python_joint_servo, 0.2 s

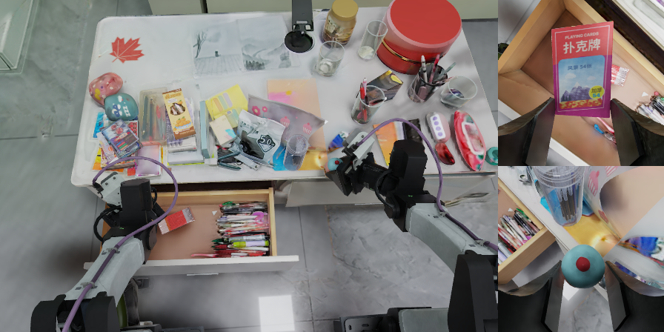R joints -3 90 39 14 -40 -28, 377 -181 553, 64 62 -46, 71 -71 3, 43. L joints 0 85 33 -5 -23 -31, 297 311 485, 50 38 -78, 62 -78 1, 59. Camera 56 51 1362, 39 -2 -92, -6 -100 0
right.servo_j([-0.050, 1.573, 0.681, 0.243, -0.700, -0.492])
right.gripper.move(0.043)
left.servo_j([0.004, 1.487, 0.569, -0.081, -0.393, -0.547])
left.gripper.move(0.059)

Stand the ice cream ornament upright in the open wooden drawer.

right.servo_j([0.007, 1.487, 0.650, 0.074, -0.804, -0.589])
right.gripper.move(0.000)
left.servo_j([-0.019, 1.517, 0.605, -0.170, -0.545, -0.761])
left.gripper.move(0.019)
